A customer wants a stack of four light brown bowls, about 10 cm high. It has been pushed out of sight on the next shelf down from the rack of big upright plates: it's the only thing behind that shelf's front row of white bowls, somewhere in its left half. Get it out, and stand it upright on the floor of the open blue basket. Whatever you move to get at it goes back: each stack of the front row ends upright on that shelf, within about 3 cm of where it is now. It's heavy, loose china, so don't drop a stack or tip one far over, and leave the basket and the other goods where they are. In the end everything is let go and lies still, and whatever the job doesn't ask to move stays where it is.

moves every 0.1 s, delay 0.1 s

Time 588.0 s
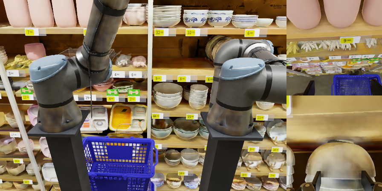C526 R639652547509535593400500510066 L411494493499587549600504496087

R502496519
R502497518
R502497517
R502496516
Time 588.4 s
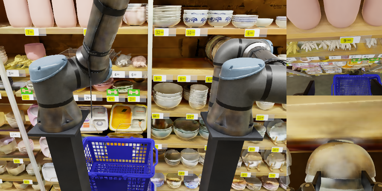C526 R639652551509535593400500510066 L411494493499587549600504496087

R501496514
R501496513
R501496512
R501496512
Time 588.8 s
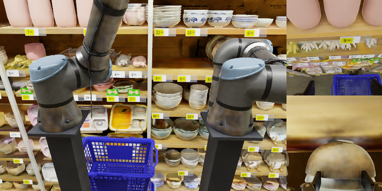C526 R640652553509535593400500510066 L411494493499587549600504496087

R501496511
R501496510
R501496509
R501496508
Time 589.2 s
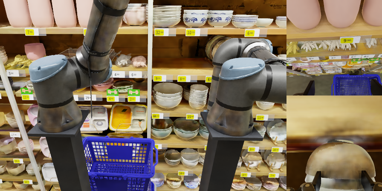C526 R640652555509535593400500510066 L411494493499587549600504496087

R501496507
R501496507
R501496507
R501497507
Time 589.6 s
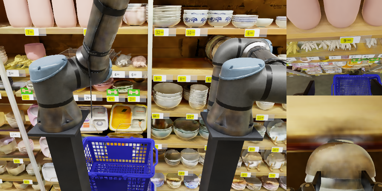C526 R640652556509535593400500510066 L411494493499587549600504496087

R501497507
R501497507
R500497507
R500497507
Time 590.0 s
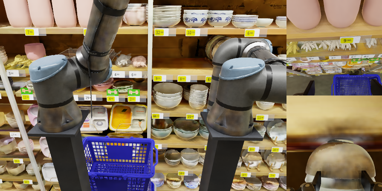C526 R640652557509535593400500510066 L411494493499587549600504496087

R500497507
R500497507
R501497506
R501497505
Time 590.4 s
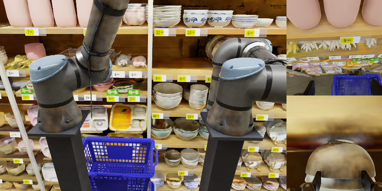C526 R640652559509535593401500510066 L411494493499587549600504496087

R501497504
R500497504
R500496503
R500496503
R500496503
R500497503
R500497502
R500497502
R500498501
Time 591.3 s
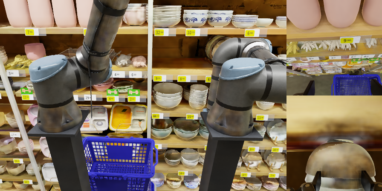C526 R640652559509534593400500510066 L411494493499587549600504496087

R501498501
hold
hold
hold
